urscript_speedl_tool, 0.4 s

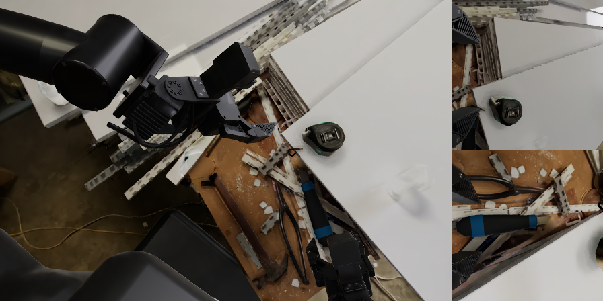R 229 837 -6, 4 85 53, 96 -18 20, 63. L 67 649 240, 65 71 27, 38 0 -93, 84. Camera 943, 0 97 23, 100 0 0

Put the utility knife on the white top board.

speedl(in_tool([0.000, 0.002, 0.014, 0.02, -0.02, -0.04]), a=5) # right
rq_move(101) # right
speedl(in_tool([-0.001, 0.001, 0.000, 0.00, 0.00, 0.00]), a=5) # left
rq_move(47) # left
